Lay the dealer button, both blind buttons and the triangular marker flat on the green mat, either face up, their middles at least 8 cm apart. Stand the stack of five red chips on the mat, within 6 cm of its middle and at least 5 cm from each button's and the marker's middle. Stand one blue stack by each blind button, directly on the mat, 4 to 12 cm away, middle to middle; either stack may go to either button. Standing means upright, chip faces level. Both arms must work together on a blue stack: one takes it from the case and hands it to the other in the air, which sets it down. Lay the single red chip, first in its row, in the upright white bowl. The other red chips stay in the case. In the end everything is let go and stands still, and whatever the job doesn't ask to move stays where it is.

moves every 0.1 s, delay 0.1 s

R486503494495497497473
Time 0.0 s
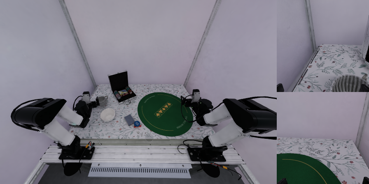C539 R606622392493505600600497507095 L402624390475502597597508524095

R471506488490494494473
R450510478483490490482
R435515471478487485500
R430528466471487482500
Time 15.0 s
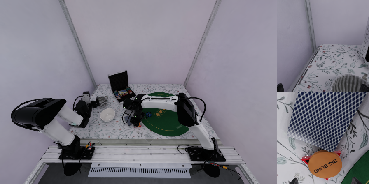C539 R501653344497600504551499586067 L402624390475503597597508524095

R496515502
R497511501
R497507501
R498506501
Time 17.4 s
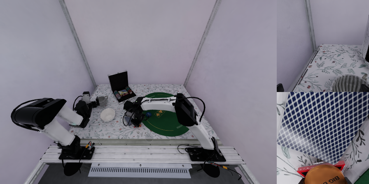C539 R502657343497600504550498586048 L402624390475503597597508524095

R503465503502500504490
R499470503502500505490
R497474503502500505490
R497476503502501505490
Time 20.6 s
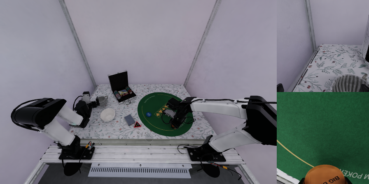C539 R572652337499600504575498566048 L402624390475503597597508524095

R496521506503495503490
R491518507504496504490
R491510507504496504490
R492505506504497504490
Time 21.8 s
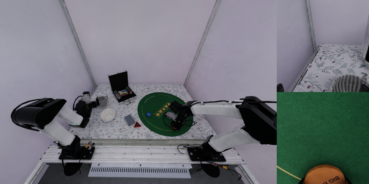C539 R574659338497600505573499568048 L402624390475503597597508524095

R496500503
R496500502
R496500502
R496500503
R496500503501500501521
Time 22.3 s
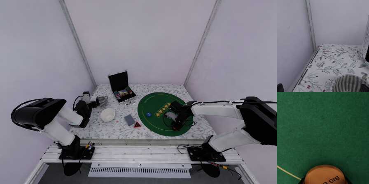C539 R574659338497600505573499568048 L402624390475503597597508524095

R496500502501500501521
R497500502501500501518
R503500498
R506501495497501497500
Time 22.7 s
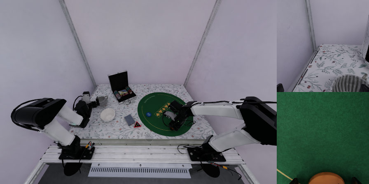C539 R571659340493599509572499569067 L402624390475503597597508524095

R507501494497501497500
R506487495497501497500
R505473495497501497500
R482465498498501498512
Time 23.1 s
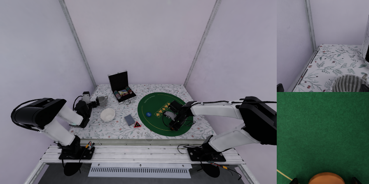C539 R572658339495600507572499569067 L402624390475503597597508524095

R458461503500502500512
R436471504501503500508
R429485502499507499500
R429495501498510497500
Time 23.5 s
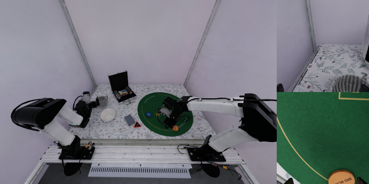C539 R558649339493600507569500573079 L402624390475503597597508524095

R428495504500511498500
R426492507502511499500
R425491508502511499500
R427491508502511499500
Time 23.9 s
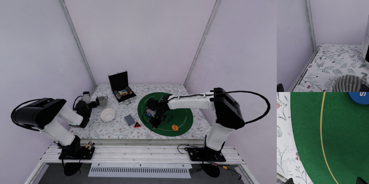C539 R533649340494600504571501571079 L402624390475503597597508524095

R429493507502511498500
R439493506501510497500
R448493504501509496500
R465494503501508496500
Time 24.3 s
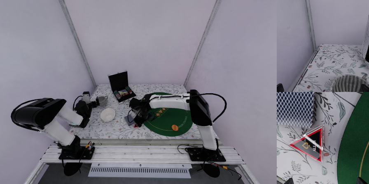C539 R507649342493600505574502567079 L402624390475503597597508524095

R478494502501507496500
R494495501501506495500
R501494501501505496500
R505494502502504497500
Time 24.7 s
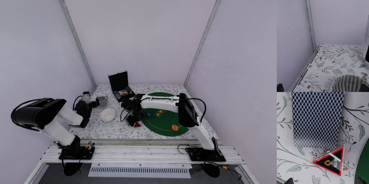C539 R498649342494600505576501565079 L402624390475503597597508524095

R505495502502503497500
R503494503502503498500
R502494503502503498500
R501495503502502499500
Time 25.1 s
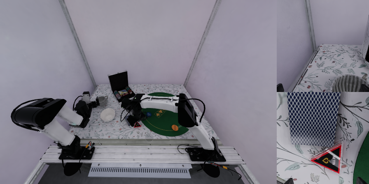C539 R499648342496600505577500564079 L402624390475503597597508524095

R501498502
hold
hold
hold
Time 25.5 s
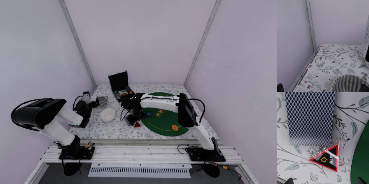C539 R499647343497600507578498562079 L402624390475503597597508524095

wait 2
R499514498500498500500
R499526497500497500500
R499532497500497500500
R497532498500496501500
R493524502501497503500
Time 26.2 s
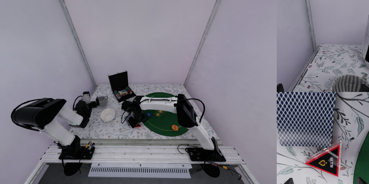C539 R501653341500600505578497563079 L402624390475503597597508524095

R492519503502497504500
R493512503502497504500
R494508502501497503500
R495504502501497502500
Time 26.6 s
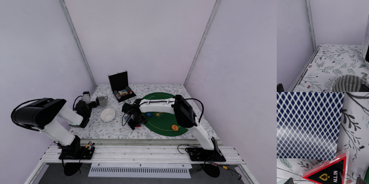C539 R500658341499600506578497563079 L402624390475503597597508524095

R496503502501498502500
R496503502501498502500
R496502502501498502500
R497502501
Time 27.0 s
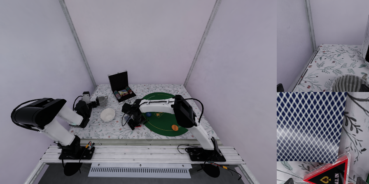C539 R500659341498600506578498563079 L402624390475503597597508524095

R499502500
hold
hold
hold
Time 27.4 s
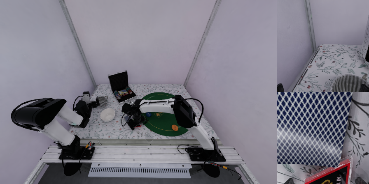C539 R499659342497600507577498564079 L402624390475503597597508524095

hold
hold
R501500500500500500467
R501500500500500500467
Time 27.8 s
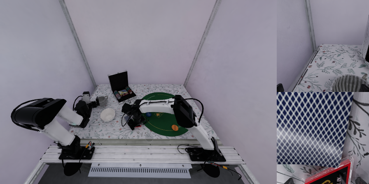C539 R499659342497600507576498564074 L402624390475503597597508524095

R501500500500500500477
R500499500500500500488
R500499500500500500488
R500499500500500500488
R504487500
R509475500
R512468500
R514461500
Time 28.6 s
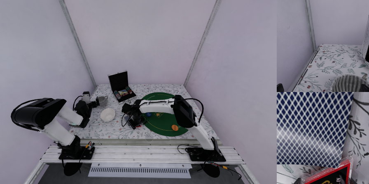C539 R499659341497600507576498565058 L402624390475503597597508524095

R511463501
R507469501
R504477502
R503482502
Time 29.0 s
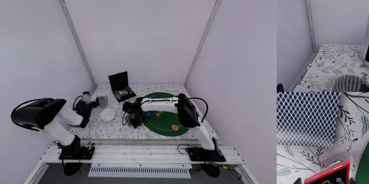C539 R502654340498600506576497565058 L402624390475503597597508524095

R502482503
R501482503
R499484504501501503490
R498488504501501503490
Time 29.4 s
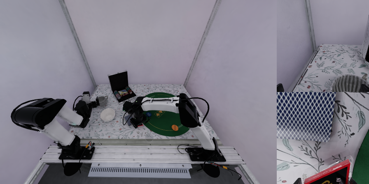C539 R503652340499600506575497566058 L402624390475503597597508524095

R498495504
R499501501
R499504500
R499504499
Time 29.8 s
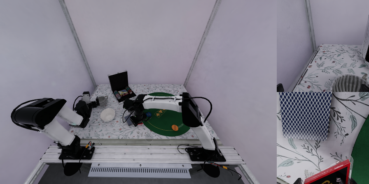C539 R502648341496600507576498565058 L402624390475503597597508524095

R499504499
R500505499
R500505499
R500505499
R500505499
R500505499
R500505499
R514505499499501499490
R528505499499502499490
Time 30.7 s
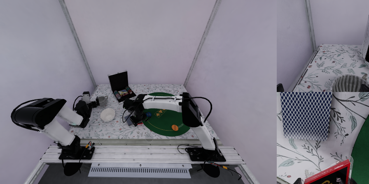C539 R502648341496600507576498565058 L402624390475503597597508524095

R552504499499505499490
R566493503501507502490
R569483506503508507490
R568481508504508509490
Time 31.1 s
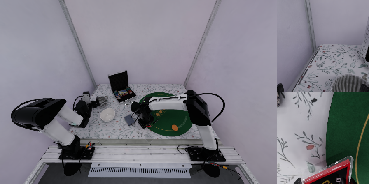C539 R521653339505600503579494561058 L402624390475503597597508524095

R557494507504507508490
R548507505503505506490
R525519504502502505490
R509524502502499504490
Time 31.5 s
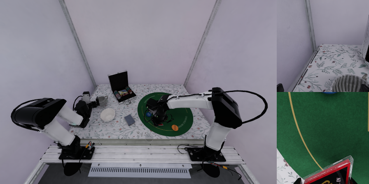C539 R542652341502600505585496553058 L402624390475503597597508524095

R496520503502498505490
R493517503502498505490
R495513502501499503490
R497511500
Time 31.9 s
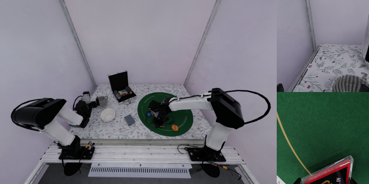C539 R543656342499600507585497553058 L402624390475503597597508524095

R499508499
R500507498
R501506498
R501506497
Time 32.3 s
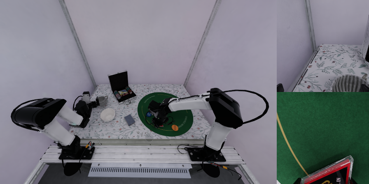C539 R542657342498600508585498553058 L402624390475503597597508524095

R501506497
R501504498
R500502499
hold
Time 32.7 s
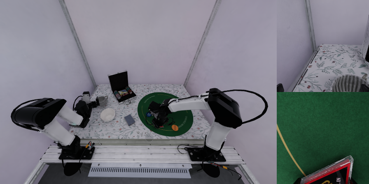C539 R542659342498600507585498553058 L402624390475503597597508524095

hold
hold
hold
R500500499500500500522
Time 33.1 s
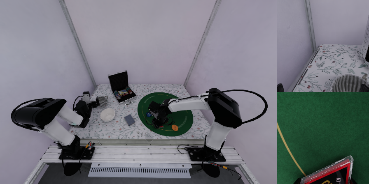C539 R542659342497600507585499553058 L402624390475503597597508524095

R500500499500500500522
R500500499500500500519
hold
hold
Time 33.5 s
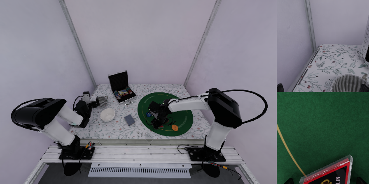C539 R542659342498600507585498553079 L402624390475503597597508524095

hold
R500486500
R499473499
R487465485500488500500
R472458473501477501500
R460463459501466502500
R457473450500461501500
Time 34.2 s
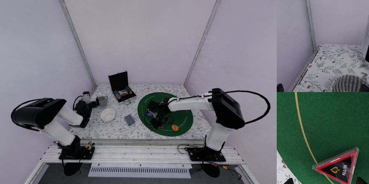C539 R538653338497600507578498563079 L402624390475503597597508524095

R463482454500463500500
R468487460500467499500
R476492471500474498500
R482494479499480498500
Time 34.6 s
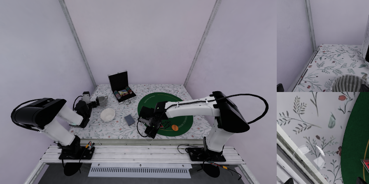C539 R525648323492600505550499586079 L402624390475503597597508524095

R491495488499488498500
R496494495499493499500
R498494498500497499500
R499495498
